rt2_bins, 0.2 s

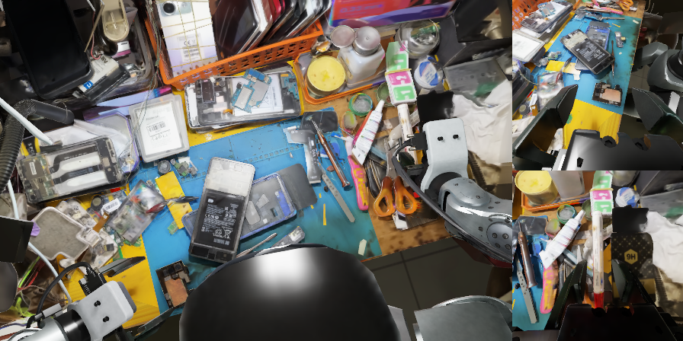R 208 -260 36, 62 -7 -78, -12 -99 0, 34. L 106 169 74, 24 -75 -61, -95 -30 0, 76. Camera 116 18 707, 18 -4 -98, -23 -97 0

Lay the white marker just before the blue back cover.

0 128 128 127 128 128 129 158 128 128 128 128 128 128 17
